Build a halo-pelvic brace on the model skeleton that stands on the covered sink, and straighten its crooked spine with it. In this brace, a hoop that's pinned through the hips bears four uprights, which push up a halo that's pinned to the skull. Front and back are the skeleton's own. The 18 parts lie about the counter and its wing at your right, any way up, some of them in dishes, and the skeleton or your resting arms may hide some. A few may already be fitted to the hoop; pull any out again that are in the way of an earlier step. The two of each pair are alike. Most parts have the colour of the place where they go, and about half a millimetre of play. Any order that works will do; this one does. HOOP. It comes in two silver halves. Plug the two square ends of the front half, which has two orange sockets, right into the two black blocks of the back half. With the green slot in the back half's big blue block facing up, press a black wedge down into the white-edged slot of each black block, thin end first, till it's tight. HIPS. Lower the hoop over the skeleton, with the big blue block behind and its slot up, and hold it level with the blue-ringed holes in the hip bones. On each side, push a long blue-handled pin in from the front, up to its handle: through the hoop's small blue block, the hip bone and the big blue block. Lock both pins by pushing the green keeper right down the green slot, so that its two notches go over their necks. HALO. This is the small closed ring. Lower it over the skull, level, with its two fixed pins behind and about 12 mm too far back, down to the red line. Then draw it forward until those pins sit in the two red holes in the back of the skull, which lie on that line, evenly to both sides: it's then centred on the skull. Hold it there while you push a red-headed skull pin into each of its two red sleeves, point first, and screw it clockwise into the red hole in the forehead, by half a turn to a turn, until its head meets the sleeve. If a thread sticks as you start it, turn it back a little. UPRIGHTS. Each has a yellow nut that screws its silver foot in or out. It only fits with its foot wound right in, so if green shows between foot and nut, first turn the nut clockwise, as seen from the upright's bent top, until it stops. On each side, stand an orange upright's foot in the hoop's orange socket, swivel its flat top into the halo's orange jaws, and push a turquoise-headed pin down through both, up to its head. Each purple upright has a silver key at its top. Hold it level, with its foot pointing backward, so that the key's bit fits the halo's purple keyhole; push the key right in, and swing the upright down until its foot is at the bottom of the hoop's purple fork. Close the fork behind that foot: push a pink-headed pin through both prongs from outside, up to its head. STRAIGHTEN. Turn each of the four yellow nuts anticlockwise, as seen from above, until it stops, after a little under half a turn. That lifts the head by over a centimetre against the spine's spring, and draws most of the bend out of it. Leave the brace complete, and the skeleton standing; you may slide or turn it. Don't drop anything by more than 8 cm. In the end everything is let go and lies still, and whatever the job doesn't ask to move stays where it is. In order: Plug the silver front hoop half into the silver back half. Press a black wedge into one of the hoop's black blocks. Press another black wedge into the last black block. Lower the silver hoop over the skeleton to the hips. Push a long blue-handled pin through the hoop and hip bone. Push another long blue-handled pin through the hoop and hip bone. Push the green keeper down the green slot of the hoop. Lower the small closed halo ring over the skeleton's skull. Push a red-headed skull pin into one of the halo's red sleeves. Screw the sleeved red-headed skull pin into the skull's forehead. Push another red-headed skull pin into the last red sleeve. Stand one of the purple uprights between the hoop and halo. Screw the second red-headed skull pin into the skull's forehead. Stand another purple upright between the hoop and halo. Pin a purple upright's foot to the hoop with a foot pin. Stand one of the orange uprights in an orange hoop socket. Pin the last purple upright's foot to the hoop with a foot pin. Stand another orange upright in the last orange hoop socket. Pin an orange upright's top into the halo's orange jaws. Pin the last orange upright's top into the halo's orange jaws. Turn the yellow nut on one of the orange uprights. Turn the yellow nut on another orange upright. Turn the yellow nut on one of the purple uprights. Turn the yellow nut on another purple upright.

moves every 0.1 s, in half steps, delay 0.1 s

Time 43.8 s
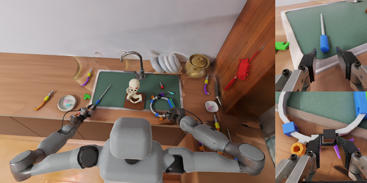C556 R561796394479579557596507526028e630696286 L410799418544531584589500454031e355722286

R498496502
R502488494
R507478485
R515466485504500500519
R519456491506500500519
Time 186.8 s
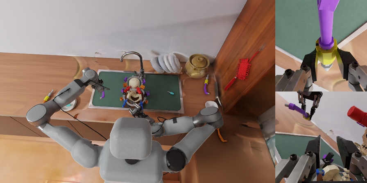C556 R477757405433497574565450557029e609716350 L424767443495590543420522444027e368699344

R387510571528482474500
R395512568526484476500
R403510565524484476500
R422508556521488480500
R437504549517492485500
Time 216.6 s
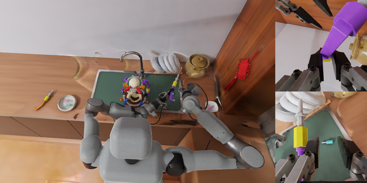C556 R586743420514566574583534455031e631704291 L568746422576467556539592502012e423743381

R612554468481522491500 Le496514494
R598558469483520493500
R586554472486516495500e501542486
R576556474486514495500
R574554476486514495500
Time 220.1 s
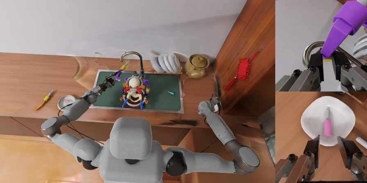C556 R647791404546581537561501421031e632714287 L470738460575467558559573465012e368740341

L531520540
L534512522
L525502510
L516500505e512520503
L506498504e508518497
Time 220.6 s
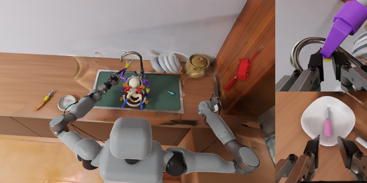C556 R647791404546581537561501421031e632714287 L477742466574467558559572465012e375747348

hold
hold
hold
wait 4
R506508504494500502500
R513518509490500507500 L502500498504498502490
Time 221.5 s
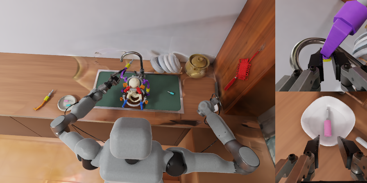C556 R647791404546581536561501421031e632713288 L477742467574467558560572465012e376749348

R523518512490500507500 L504500498
R525520508491500509500 L506498496
R525520508492500507500 L508496495
R525520510492500507500 L506496494e504514494
R519524509494500504500 L506498494e504516494
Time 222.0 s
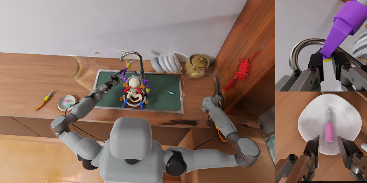C556 R650796407539587530562500421031e631704296 L478742466574467558559573467012e376750347

R519522509 L506498496
R510516501 L504498498
R508512501 L506498496
R506514506 L508500495
R506514504 L508500495
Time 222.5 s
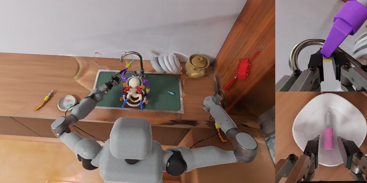C556 R653801409538588529562500421031e631701300 L478742466574466559560573467012e377752347

R506510502 L508500495
R502504502 L512498493
Re502512496 L515498489e506516496
Re504514494 L515498489e506516494
R500500498500500500476 L519500489
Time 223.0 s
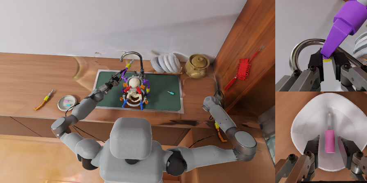C556 R654802410538588529561500421031e630702302 L478742466573466560560573468012e377753346

R502500498498500500476 L525500486
R502500498498500500485 L523500486
R500500498500500500494 L519502487
R500500498500500500493 L510500493
R500500500500500500493
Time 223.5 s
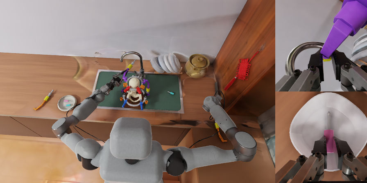C556 R654803410538588529561499421014e631702301 L481742464574466559560573467012e377754346

hold
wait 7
R500488500 L502504498496500500490
R500474500 L502506500492500503490
R492454507502494500490 L502510500488502505490
R485442513502490500490 L502512500484502507490
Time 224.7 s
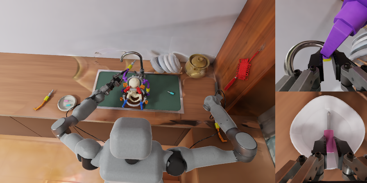C556 R654800409538588528562499421014e631703300 L481742464574469560559572464012e376753345

R470446524504480498490 L502512498485500509490
R458456533506472498490 L500510498485500511490
R443480536504462498490 L500512498483500511490
R435490543504458496490 L500512496483500511490e489490489
R431498543504456496490 L500512496481500511490e489492489
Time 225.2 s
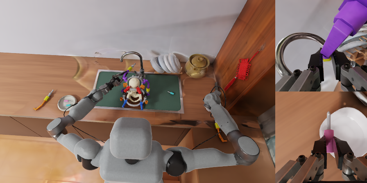C556 R645790416532586539579499439015e631703297 L481746464576485564553571454012e372748343

R431500541504454494490 L500512496481500511490
R432504535502454494490 L500512494483500511490
R432504533502456496490 L500512494483500511490
R434502531502456496490 L500512494481502511490
R434504529502456494490e490462525 L500512494481502511490
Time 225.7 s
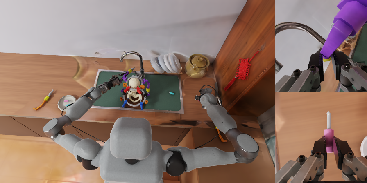C556 R627790427517584552597496476015e630701300 L480750463576504565546567442012e370745341

R436504529504456494490e486452531 L497512492481500511490
R440500529504456494490 L497512492481500511490
R442500524502456494490 L497510492481500511490
R440500527504456494490 L497510492481500511490
R440502525504458496490e477460546 L497510492481500511490
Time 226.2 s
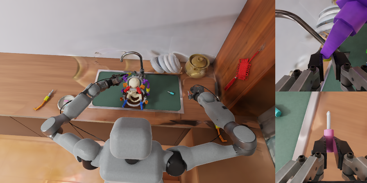C556 R609790434497582557598491517015e627692308 L479754461574524562539560430012e369740342

R438504523502458496490e474458552 L497508490481502511490
R441502522501456492490 L497508490483502511490e505496512
R441504522504456494490 L497508492483500509490e507498514
R438500525504456494490 L497508492481500509490
R438502523504456494490 L497508490479500510490
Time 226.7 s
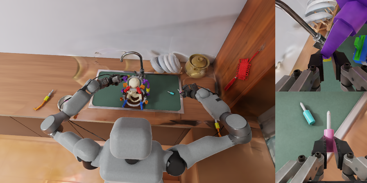C556 R592790440478581554583486554015e621685320 L478757459571542557533552421012e369737345

R438500525504456494490 L497508490481500509490
R440502523504456494490 L495506490481500511490
R438500523504456496490 L495506488481500511490
R438500523504456496490 L497506488481502509490
R441502522504456494490 L497504488481502509490
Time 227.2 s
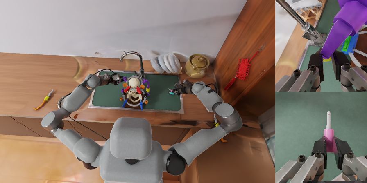C556 R575790445461581544553481582014e613684335 L476759456565558548529540413012e371733350

R439500521504454494490 L495504488479500512490
R439500519504456494490 L495504488481500511490
R439500519504456494490e462522553 L497502488481500509490
R437500513504456494490e462524551 L497502488481500509490
R437500511506456496490 L495502488481502509490e516456525
